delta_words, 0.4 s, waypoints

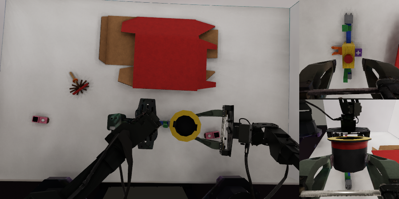R 158 673 -38, -99 15 9, 9 0 100, 60. L 1 759 -26, 0 100 0, 7 0 100, 57. Camera 854, 1 100 7, 100 -1 0

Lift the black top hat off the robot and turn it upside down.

R right 0 close 40 L left 1 down 27 near 1 tipaway 0 close 1
